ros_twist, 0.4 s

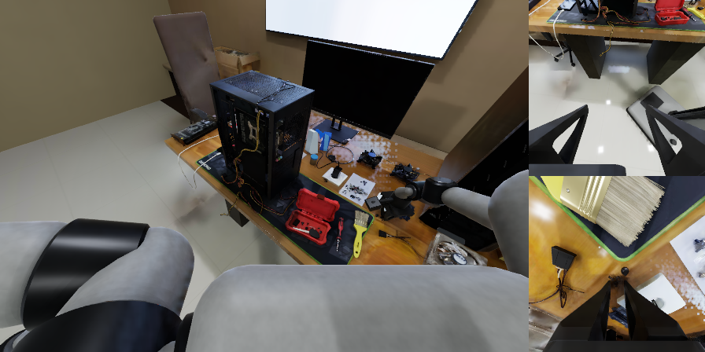R 451 -405 12, 0 0 -100, 100 7 0, 20. L 200 397 87, 63 -48 -61, -61 -80 0, 89. Base. Camera 62 61 634, 70 0 -72, 0 -100 0

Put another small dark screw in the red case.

right_twist: {linear: {x: 0.006, y: 0.000, z: 0.000}, angular: {x: 0.02, y: -0.03, z: 0.00}}
right_gripper: {position: 0.010}
left_twist: {linear: {x: 0.000, y: 0.000, z: 0.000}, angular: {x: 0.00, y: 0.00, z: 0.00}}
left_gripper: {position: 0.090}
cmd_vel: {linear: {x: 0.000, y: 0.000}, angular: {z: 0.000}}
